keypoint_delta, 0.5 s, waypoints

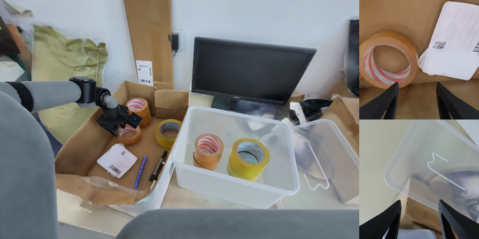R 451 334 200, 0 100 0, -46 0 89, 44. L -233 520 447, 0 100 -1, -37 -1 -93, 44. Base. Camera 620, 0 72 70, 100 0 0

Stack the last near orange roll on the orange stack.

R500500500502500496498500504 L495511510497501502499498510 B500500500
